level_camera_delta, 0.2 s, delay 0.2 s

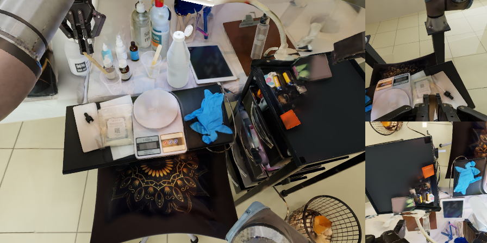R 336 329 332, -2 87 50, -100 2 -8, 87. L -235 489 491, 9 80 -60, -98 16 7, 13. Camera 752, 4 87 49, 100 -4 0

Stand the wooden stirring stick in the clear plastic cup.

L499513511500500500490
